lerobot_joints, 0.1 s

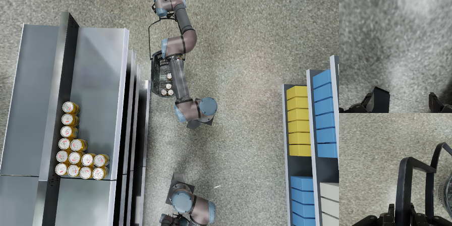R joints 30 -8 28 -118 -104 -79, 517 -1070 -432, -13 -25 -96, -32 93 -20, 26. L joints 176 20 88 -178 -104 149, -50 578 -914, 21 -37 -91, 87 50 0, 88. Camera 155 28 1300, 5 -15 -99, -96 -29 0
{"right_j1.pos": 29.6, "right_j2.pos": -8.2, "right_j3.pos": 27.6, "right_j4.pos": -118.1, "right_j5.pos": -104.3, "right_j6.pos": -78.7, "right_grip.pos": 29, "left_j1.pos": 175.8, "left_j2.pos": 19.5, "left_j3.pos": 88.4, "left_j4.pos": -177.6, "left_j5.pos": -103.7, "left_j6.pos": 149.1, "left_grip.pos": 100}

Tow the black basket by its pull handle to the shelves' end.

{"right_j1.pos": 29.5, "right_j2.pos": -8.2, "right_j3.pos": 27.2, "right_j4.pos": -117.9, "right_j5.pos": -104.4, "right_j6.pos": -78.8, "right_grip.pos": 0, "left_j1.pos": 175.8, "left_j2.pos": 19.5, "left_j3.pos": 88.4, "left_j4.pos": -177.6, "left_j5.pos": -103.7, "left_j6.pos": 149.1, "left_grip.pos": 100}
